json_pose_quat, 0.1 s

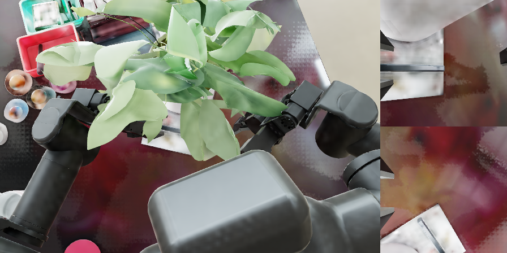R 222 -151 91, 4 40 -92, 88 43 23, 37. L 327 25 47, -23 -53 -81, -86 51 -9, 36. Camera 77 35 1153, 19 -7 -98, -34 -94 0
{"right": {"position": [0.222, -0.151, 0.091], "rotation": [0.087, -0.501, -0.840, -0.187], "gripper": 0.037}, "left": {"position": [0.327, 0.025, 0.047], "rotation": [0.240, 0.460, -0.834, 0.189], "gripper": 0.036}}

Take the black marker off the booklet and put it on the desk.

{"right": {"position": [0.222, -0.150, 0.091], "gripper": 0.036}, "left": {"position": [0.327, 0.024, 0.045], "rotation": [0.239, 0.459, -0.835, 0.190]}}
